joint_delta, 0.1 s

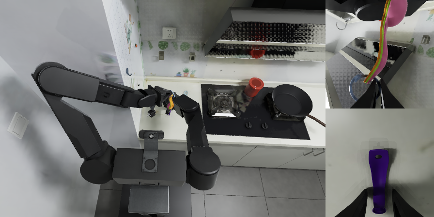R joints -65 0 109 -30 59 38 -49, 561 -81 14, 1 0 -100, 22 98 0, 34. L joints -33 -162 53 129 -14 -10 -20, 337 -60 531, 51 -77 -39, 70 63 -34, 6. Camera -185 -45 1271, 51 1 -86, 5 -100 1

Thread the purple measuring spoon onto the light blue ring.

R502500500505501494494491 L500496501502503498496494
